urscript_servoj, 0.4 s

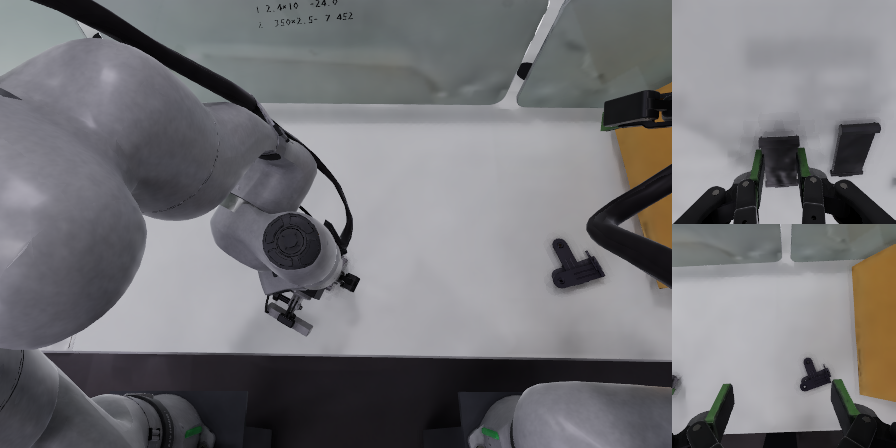R joints -4 -62 -8 -160 -3 126 -5, 351 -365 404, 48 1 -88, -1 -100 -1, 90. L joints -37 14 4 -152 89 180 88, 291 24 21, 22 -11 -97, 46 89 0, 34. Camera 3 2 849, 43 1 -90, 0 -100 -1
servoj([-0.0659, -1.0842, -0.1322, -2.7884, -0.0465, 2.2030, -0.0902]) # right
rq_move(1) # right
servoj([-0.6451, 0.2477, 0.0741, -2.6522, 1.5473, 3.1369, 1.5383]) # left
rq_move(160) # left

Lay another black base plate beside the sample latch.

servoj([-0.6491, 0.2716, 0.0769, -2.6298, 1.5991, 3.1441, 1.4821]) # left
rq_move(255) # left
